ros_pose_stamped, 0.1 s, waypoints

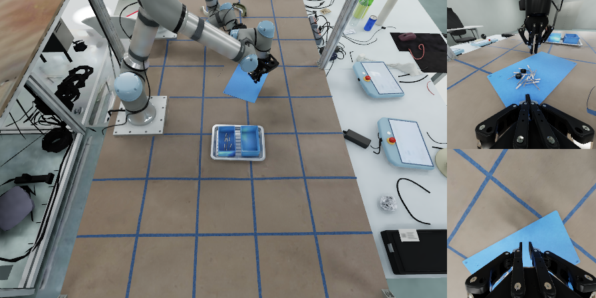R 611 -165 48, 0 0 -100, -79 -62 0, 18. L 554 42 16, 35 -75 -56, -90 -43 0, 0. Camera 419 -1112 993, 0 48 -88, 100 -1 0
right_pose: {position: {x: 0.6110, y: -0.1653, z: 0.0481}, orientation: {x: -0.899, y: 0.438, z: 0.001, w: 0.000}}
right_gripper: {position: 0.0185}
left_pose: {position: {x: 0.5539, y: 0.0418, z: 0.0162}, orientation: {x: 0.745, y: -0.472, z: 0.398, w: 0.252}}
left_gripper: {position: 0.0000}

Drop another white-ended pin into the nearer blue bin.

right_pose: {position: {x: 0.6075, y: -0.0972, z: 0.0401}, orientation: {x: -0.922, y: 0.386, z: 0.002, w: 0.000}}
right_gripper: {position: 0.0179}
left_pose: {position: {x: 0.5536, y: 0.0419, z: 0.0162}, orientation: {x: 0.747, y: -0.473, z: 0.394, w: 0.253}}
